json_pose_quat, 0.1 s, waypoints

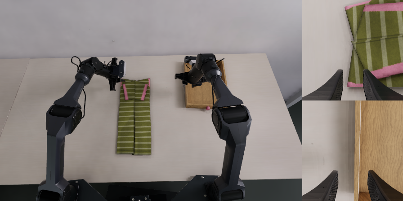R 481 -230 93, 14 12 -98, -7 -99 -13, 39. L 552 104 63, 27 -47 -84, -94 6 -34, 26. Camera -13 -45 887, 46 0 -89, -2 -100 -1
{"right": {"position": [0.481, -0.230, 0.093], "rotation": [0.063, -0.995, 0.040, -0.070], "gripper": 0.039}, "left": {"position": [0.552, 0.104, 0.063], "rotation": [0.053, 0.627, -0.725, 0.279], "gripper": 0.026}}

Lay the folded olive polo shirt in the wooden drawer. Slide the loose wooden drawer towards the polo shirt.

{"right": {"position": [0.481, -0.230, 0.099], "rotation": [0.063, -0.994, 0.040, -0.077], "gripper": 0.040}, "left": {"position": [0.559, 0.103, 0.068], "rotation": [0.067, 0.590, -0.748, 0.297]}}
